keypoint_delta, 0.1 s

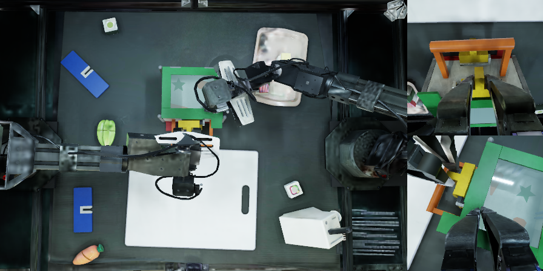R 27 739 119, -66 72 -23, -34 -1 94, 0. L -20 760 57, 3 96 27, -100 2 1, 11. Camera 856, 2 100 7, 100 -2 0

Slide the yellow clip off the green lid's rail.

R503510498504503500504503500 L473501501506501498484502499
